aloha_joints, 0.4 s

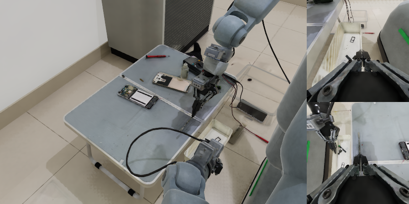R joints 35 40 -104 119 59 -21 -14, 313 -37 41, 1 53 -84, 100 -4 -1, 4. L joints 55 -31 32 -112 -13 4 31, 187 4 -45, -3 -80 -60, -100 4 0, 2. Camera 93 498 703, 41 -55 -73, -81 -59 0
[0.968, -0.540, 0.562, -1.956, -0.231, 0.073, 0.537, 0.02, 0.603, 0.704, -1.810, 2.069, 1.035, -0.358, -0.239, 0.04]

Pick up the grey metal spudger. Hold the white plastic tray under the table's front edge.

[0.999, -0.458, 0.556, -2.082, -0.253, 0.109, 0.506, 0.01, 0.604, 0.779, -1.771, 1.903, 1.060, -0.315, -0.337, 0.00]
